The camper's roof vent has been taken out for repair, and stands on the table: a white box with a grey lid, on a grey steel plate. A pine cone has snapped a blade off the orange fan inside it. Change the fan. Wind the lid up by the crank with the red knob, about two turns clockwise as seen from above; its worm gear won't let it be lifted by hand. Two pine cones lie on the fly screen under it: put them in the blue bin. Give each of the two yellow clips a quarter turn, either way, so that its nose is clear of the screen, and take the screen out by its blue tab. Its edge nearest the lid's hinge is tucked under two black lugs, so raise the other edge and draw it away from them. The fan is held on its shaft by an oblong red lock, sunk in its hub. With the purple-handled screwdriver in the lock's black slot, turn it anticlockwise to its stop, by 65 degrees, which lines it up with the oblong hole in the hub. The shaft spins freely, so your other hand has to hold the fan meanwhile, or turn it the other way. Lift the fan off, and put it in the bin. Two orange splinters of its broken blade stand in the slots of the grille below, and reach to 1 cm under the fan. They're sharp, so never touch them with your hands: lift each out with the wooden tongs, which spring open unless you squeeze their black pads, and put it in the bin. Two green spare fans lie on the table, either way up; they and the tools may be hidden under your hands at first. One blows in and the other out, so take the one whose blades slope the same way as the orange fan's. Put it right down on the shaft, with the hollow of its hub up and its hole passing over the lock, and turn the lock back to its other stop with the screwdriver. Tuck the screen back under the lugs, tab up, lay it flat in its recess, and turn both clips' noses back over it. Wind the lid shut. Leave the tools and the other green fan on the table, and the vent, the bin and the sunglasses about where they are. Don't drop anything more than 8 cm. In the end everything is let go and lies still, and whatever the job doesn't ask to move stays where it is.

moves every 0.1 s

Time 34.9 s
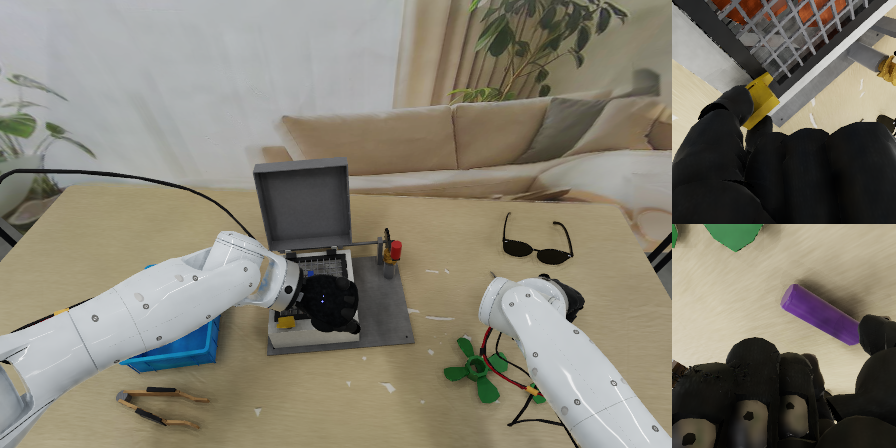C547 R589669344492595529403500474039e581615242 L491656334500600500600500506007e401589277

hold
hold
hold
L500500500500486500497
L501500501500473500497
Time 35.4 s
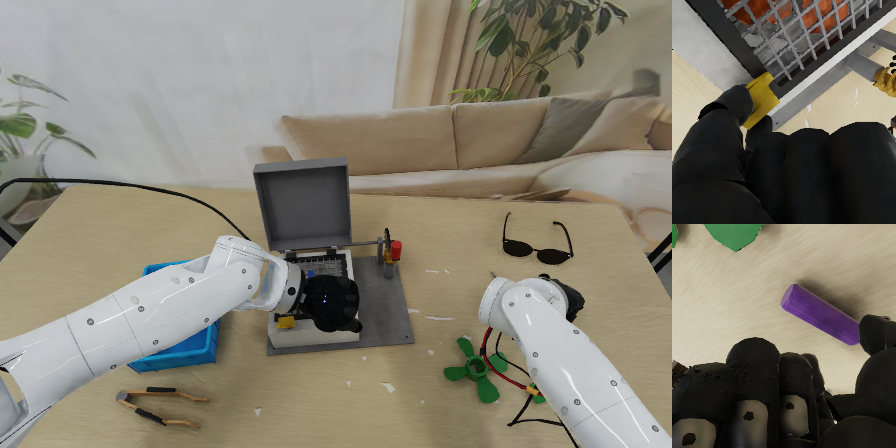C547 R589669344492595529403500474039e581615242 L492656334500600500598500519007e401591275

L502500500501468500497
L502500500501467500497
L501500500500468499497
L501500500500468499497
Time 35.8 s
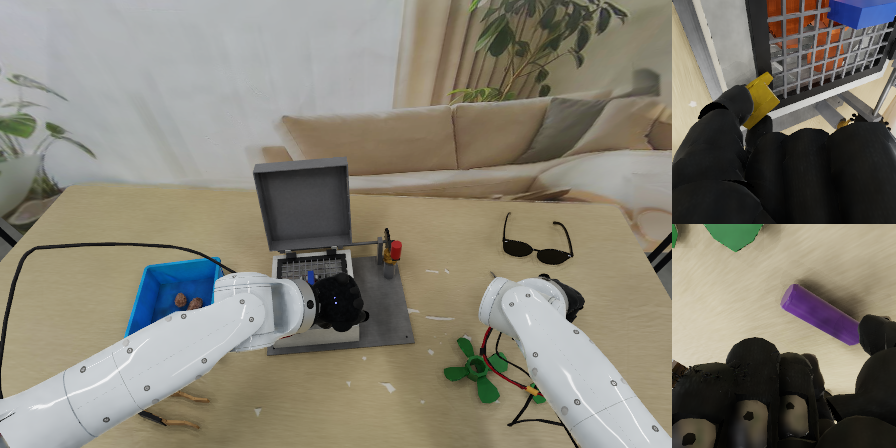C547 R589669344492595529403500474039e581615242 L493657335500600501579499562007e402600264

L501500500500467500497
L501500500500467500497
L501500500500468499497
L500500500499468499497
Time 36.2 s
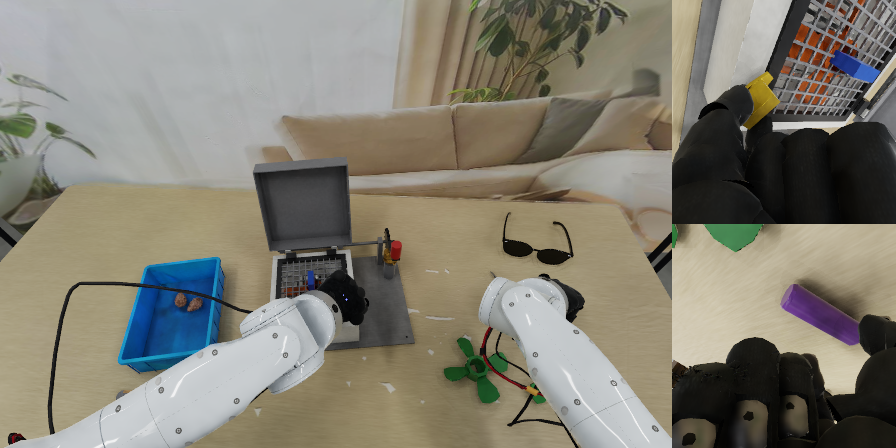C547 R589669344492595529403500474039e581615242 L493657336500600501541499591007e412608258

L500500500499468500497
L501500501499468500497
L501501501499468499497
L501501501500468499497
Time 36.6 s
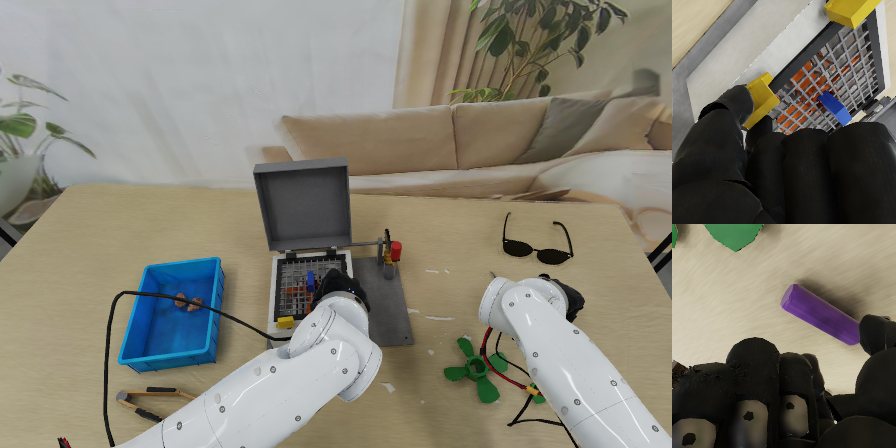C547 R589669344492595529403500474039e581615242 L493656337500600501495499600007e426613257

L501501500500481500526
L501501498499495500526
L501500499499500500514
hold
